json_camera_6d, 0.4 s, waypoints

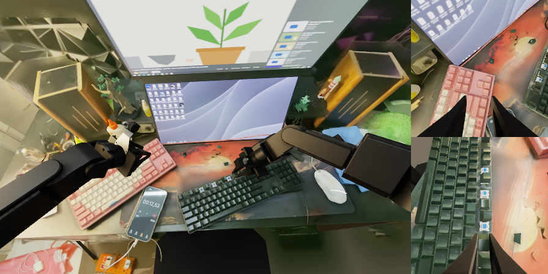R 104 125 620, -62 56 55, -39 -82 41, 14. L -185 46 548, 42 -3 91, 77 54 -34, 31. Base. Camera 655, -1 -51 -86
{"right": {"position": [0.104, 0.125, 0.620], "rotation": [-0.684, -0.041, -0.728, -0.388, -0.825, 0.411], "gripper": 0.014}, "left": {"position": [-0.185, 0.046, 0.548], "rotation": [0.481, -0.840, -0.252, 0.770, 0.542, -0.336], "gripper": 0.031}, "base": [0.000, 0.000, 0.000]}

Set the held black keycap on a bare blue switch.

{"right": {"position": [0.097, 0.127, 0.622], "rotation": [-0.683, -0.041, -0.729, -0.388, -0.825, 0.410], "gripper": 0.012}, "left": {"position": [-0.187, 0.046, 0.548], "rotation": [0.475, -0.841, -0.257, 0.768, 0.539, -0.346], "gripper": 0.033}, "base": [0.000, 0.000, 0.000]}
